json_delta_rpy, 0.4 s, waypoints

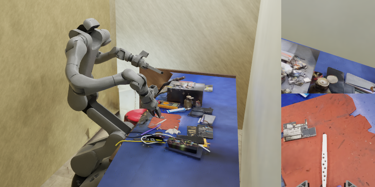R 510 -102 82, 17 54 -82, 95 -30 0, 38. L 427 265 265, 93 3 -37, 15 -94 30, 119. Camera 975 -1661 825, -33 88 -34, 94 35 0

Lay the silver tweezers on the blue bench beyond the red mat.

{"right": {"position": {"x": 5.9, "y": 3.9, "z": 1.1}, "rotation": {"roll": -0.5, "pitch": -0.3, "yaw": 1.5}}}
